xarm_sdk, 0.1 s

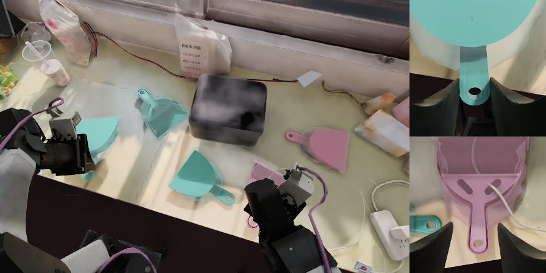R 236 -116 77, 62 -10 -78, -28 -95 -10, 56. L 198 389 88, 40 0 -92, 31 -94 13, 36. Camera 101 14 702, 41 12 -90, 28 -96 0
right.set_servo_cartesian([235.6, -115.8, 76.8, -172.5, -38.5, -21.1])
right.set_gripper_position(546)
left.set_servo_cartesian([198.0, 389.0, 88.0, 171.6, -22.4, 21.2])
left.set_gripper_position(351)

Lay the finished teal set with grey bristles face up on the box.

right.set_servo_cartesian([243.4, -108.3, 94.2, -166.4, -35.7, -22.4])
right.set_gripper_position(801)
left.set_servo_cartesian([214.4, 369.8, 122.1, 165.1, -22.9, 23.3])
left.set_gripper_position(0)
